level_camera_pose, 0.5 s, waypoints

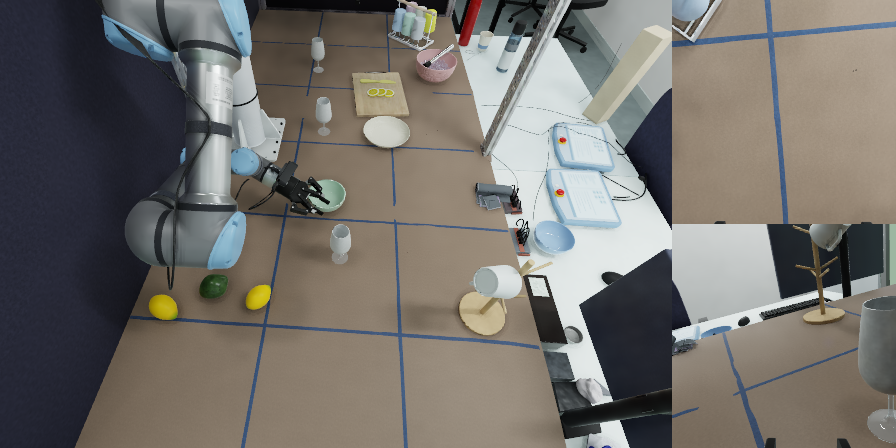R -33 908 704, 86 36 -37, -45 17 -88, 44. L 118 768 1899, -7 100 2, -16 0 -99, 88. Camera 1004, 1 82 57, 100 -1 0
R492727426586536463455517412044 L530692725493600502484500401088

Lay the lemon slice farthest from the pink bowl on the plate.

R488735398591512460460500408044
